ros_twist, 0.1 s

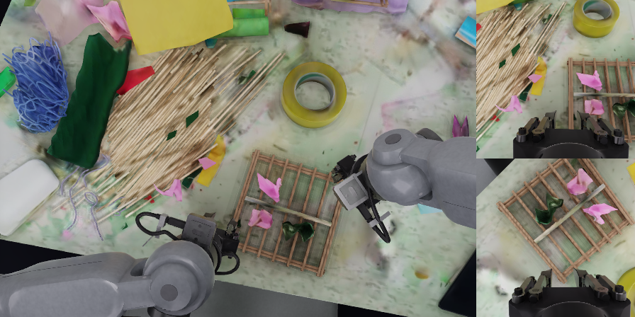R 381 -195 96, 7 11 -99, 78 61 12, 34. L 309 19 128, 44 -15 -88, -25 -97 4, 34. Camera 160 -17 1225, 23 1 -97, 6 -100 0

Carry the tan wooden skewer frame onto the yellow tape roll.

right_twist: {linear: {x: 0.052, y: 0.084, z: -0.030}, angular: {x: -0.02, y: 0.36, z: 1.20}}
right_gripper: {position: 0.032}
left_twist: {linear: {x: -0.117, y: -0.184, z: -0.098}, angular: {x: 0.09, y: 0.28, z: 0.01}}
left_gripper: {position: 0.032}
